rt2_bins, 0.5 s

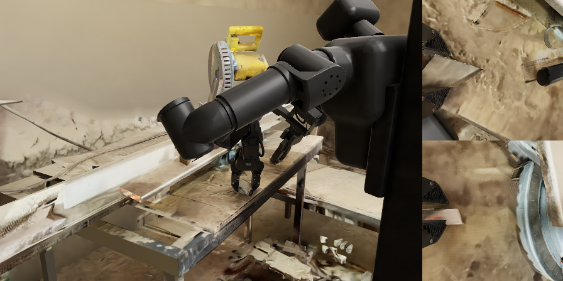R 441 -110 19, 48 13 -87, 25 -97 0, 22. L 296 160 16, 37 -22 -90, -52 -86 0, 44. Camera -603 851 516, 81 -51 -29, -53 -85 0

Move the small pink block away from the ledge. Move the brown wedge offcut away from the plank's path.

0 128 128 144 128 128 128 255 127 128 143 128 128 128 255
